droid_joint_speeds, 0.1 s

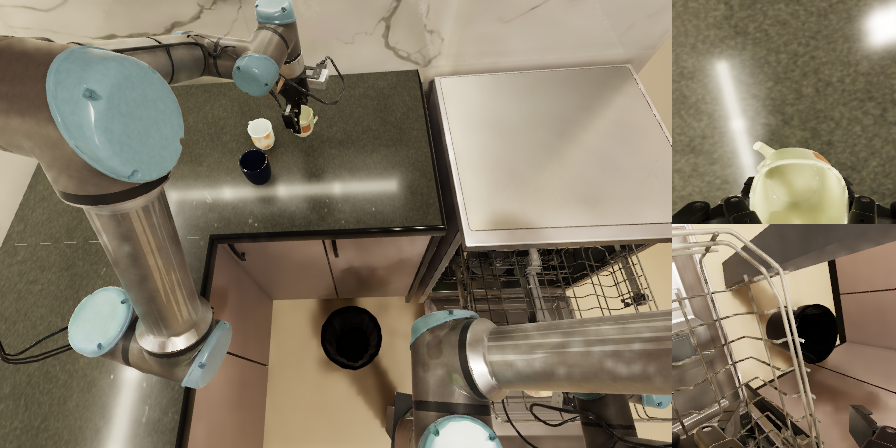R joints 6 -47 140 -151 -77 -80, 245 -466 678, 8 55 -83, -6 84 55, 88. L joints -96 -115 -98 -57 90 -91, 618 206 939, 0 0 -100, -100 -9 0, 65. Camera 33 -155 1662, 40 21 -89, 33 -94 -7

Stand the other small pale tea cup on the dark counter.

[-0.01, 0.11, 0.00, -0.63, -0.22, -0.19, 0.01, 0.00, 0.00, 0.00, 0.00, 0.00, 0.00, 0.72]
